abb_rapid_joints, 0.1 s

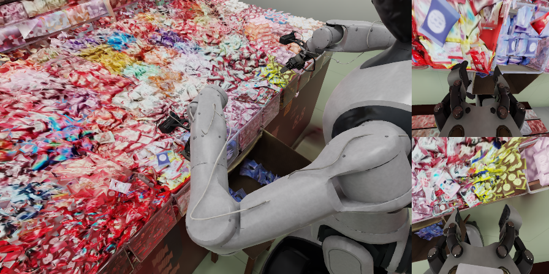R joints 32 6 -29 -118 -3 38 50, 418 -465 264, 55 -15 -82, -26 -96 0, 90. L joints 30 -48 -36 -105 32 57 -87, 451 177 221, 27 -7 -96, 12 -99 10, 52. Camera 41 650 882, 44 -58 -69, -79 -61 0
T_ROB_R: MoveAbsJ [32.4,6.4,-29.2,-117.6,-2.8,38.1,49.7], vmax, fine, tool0;
T_ROB_R: g_MoveTo 89.5;
T_ROB_L: MoveAbsJ [30.0,-48.2,-35.8,-104.8,31.9,56.9,-87.1], vmax, fine, tool0;
T_ROB_L: g_MoveTo 52.1;

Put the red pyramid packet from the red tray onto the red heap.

T_ROB_R: MoveAbsJ [32.2,6.4,-29.0,-117.3,-2.9,37.8,49.6], vmax, fine, tool0;
T_ROB_L: g_MoveTo 51.7;
